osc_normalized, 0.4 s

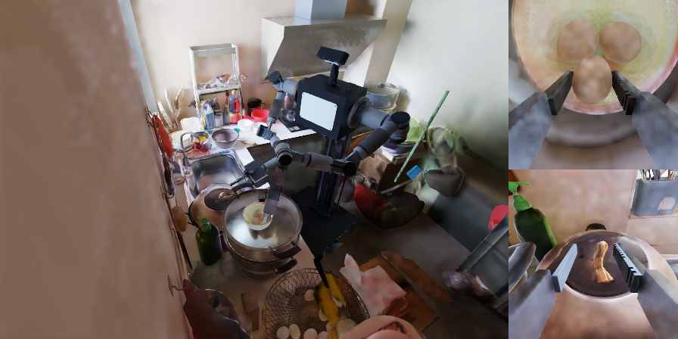R 569 -100 224, 92 -24 -32, -27 -96 -7, 40. L 603 182 266, 18 -10 -98, -78 -62 -7, 41. Camera 1115 711 1113, -50 -60 -62, -76 64 0

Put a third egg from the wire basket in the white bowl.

[0.000, 0.000, 0.000, 0.000, 0.000, 0.000, 0.13, -0.003, 0.003, -0.014, 0.011, 0.012, 0.008, 0.20]
